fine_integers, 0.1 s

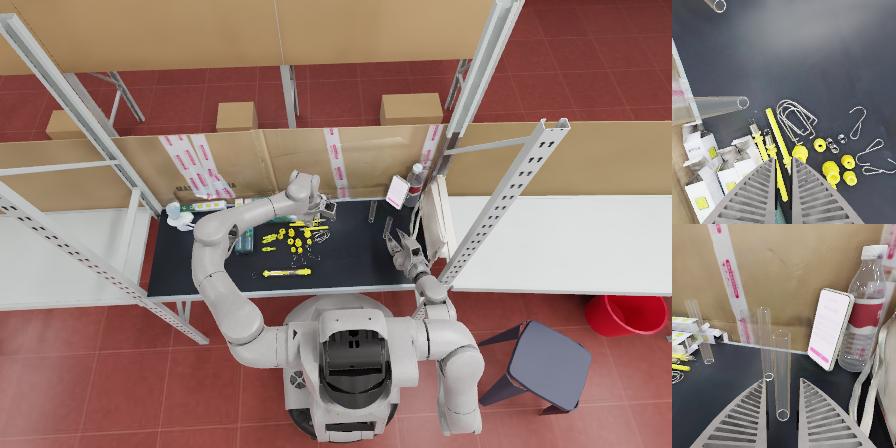R 479 -204 104, 87 23 -42, 26 -97 0, 32. L 553 100 94, 14 0 -99, -94 31 -13, 15. Camera -173 45 1453, 46 -2 -89, -5 -100 0
47912,-20357,10376,-25159,-3278,-15995,3192,55327,10040,9439,-17831,24475,-1291,1484

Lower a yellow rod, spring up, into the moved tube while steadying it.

47912,-20359,10379,-25143,-3255,-15994,3307,55506,12172,8583,-20208,22965,-926,1500
